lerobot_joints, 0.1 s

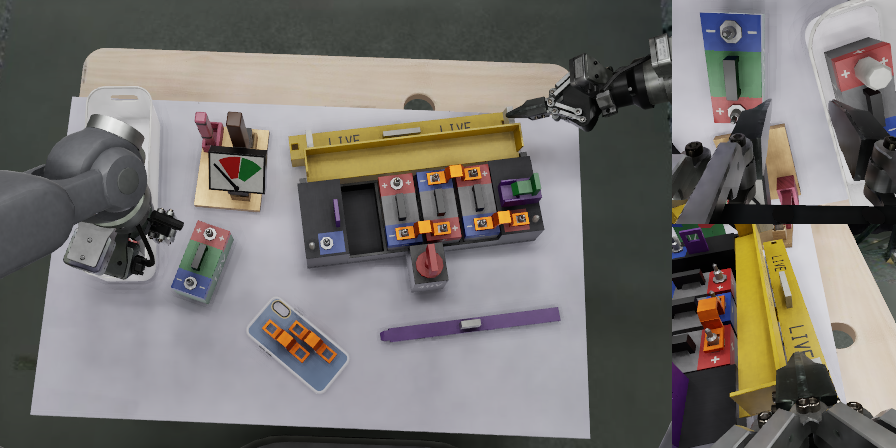R joints -164 -57 87 28 86 30 -84, 586 -190 103, -6 85 -52, 100 7 -1, 0. L joints 109 38 -55 -115 38 -45 31, 383 301 131, 4 2 -100, 26 96 3, 38. Camera 108 43 1230, 26 1 -97, 4 -100 0
{"right_j1.pos": -163.6, "right_j2.pos": -57.0, "right_j3.pos": 87.3, "right_j4.pos": 28.0, "right_j5.pos": 86.4, "right_j6.pos": 30.5, "right_j7.pos": -84.1, "right_grip.pos": 0, "left_j1.pos": 109.0, "left_j2.pos": 38.2, "left_j3.pos": -54.9, "left_j4.pos": -114.5, "left_j5.pos": 38.4, "left_j6.pos": -45.4, "left_j7.pos": 31.4, "left_grip.pos": 44}

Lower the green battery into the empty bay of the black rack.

{"right_j1.pos": -163.6, "right_j2.pos": -57.0, "right_j3.pos": 87.3, "right_j4.pos": 28.0, "right_j5.pos": 86.4, "right_j6.pos": 30.5, "right_j7.pos": -84.1, "right_grip.pos": 0, "left_j1.pos": 106.9, "left_j2.pos": 50.8, "left_j3.pos": -49.3, "left_j4.pos": -116.6, "left_j5.pos": 64.9, "left_j6.pos": -46.2, "left_j7.pos": 8.5, "left_grip.pos": 48}
